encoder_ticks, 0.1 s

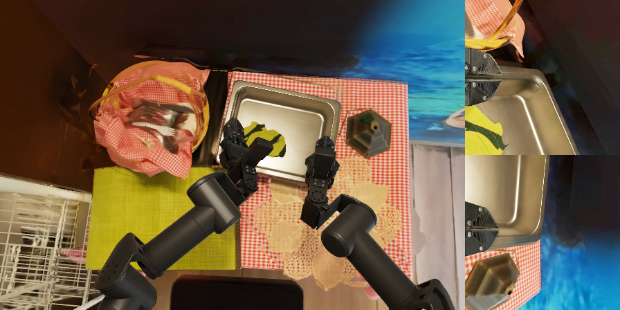R joints -40 -35 54 -92 -72 25 -59, 625 -205 119, 81 -20 -55, -13 -98 16, 3. L joints -46 11 -57 -75 41 46 50, 661 69 113, 87 15 -47, -12 -86 -50, 9. Camera 376 40 1131, 18 2 -98, 8 -100 -1
1597,1652,2664,1005,1234,2331,1375,3,1526,2176,1399,1195,2520,2571,2614,9

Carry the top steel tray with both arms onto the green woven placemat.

1598,1652,2664,1005,1235,2328,1376,0,1526,2175,1399,1196,2520,2573,2615,0
